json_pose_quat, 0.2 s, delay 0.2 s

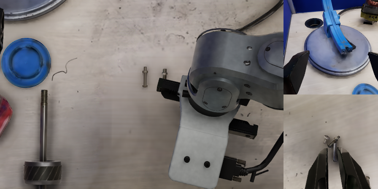R 164 -40 21, -38 7 -92, 21 98 -1, 11. L 286 224 92, 93 -21 -31, -22 -98 2, 82. Camera 172 -2 694, 5 4 -100, 5 -100 -4
{"right": {"position": [0.164, -0.040, 0.021], "rotation": [0.196, -0.107, -0.975, -0.014], "gripper": 0.011}, "left": {"position": [0.286, 0.224, 0.092], "rotation": [0.073, 0.806, -0.084, 0.582], "gripper": 0.082}}

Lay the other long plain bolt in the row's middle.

{"right": {"position": [0.167, -0.039, 0.023], "rotation": [0.193, -0.111, -0.975, -0.019]}, "left": {"position": [0.286, 0.223, 0.092], "rotation": [0.074, 0.806, -0.084, 0.582]}}
